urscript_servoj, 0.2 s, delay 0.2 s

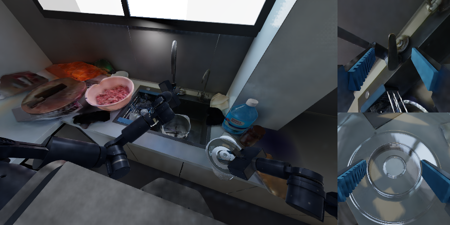R joints 134 -53 13 117 37 -59 -154, 444 -199 26, 34 47 -81, 81 -59 -1, 67. L joints -111 -113 126 -79 42 58 9, 747 164 151, 88 -7 -46, -40 -63 -67, 47. Torso joints 503. Base. Head 17 50. Camera 149 24 661, 61 20 -77, 30 -95 -1
servoj([2.3418, -0.9288, 0.2263, 2.0492, 0.6393, -1.0264, -2.6901]) # right
rq_move(70) # right
servoj([-1.9358, -1.9747, 2.1920, -1.3850, 0.7372, 1.0118, 0.1629]) # left
rq_move(125) # left
set_torso([0.503])
set_base([0.000, 0.000, 0.0000])
set_head([0.3009, 0.8788])

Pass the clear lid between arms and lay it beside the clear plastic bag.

servoj([2.3428, -0.9288, 0.2256, 2.0492, 0.6393, -1.0261, -2.6901]) # right
rq_move(12) # right
rq_move(128) # left
set_base([0.000, 0.000, 0.0004])
set_head([0.2994, 0.8780])
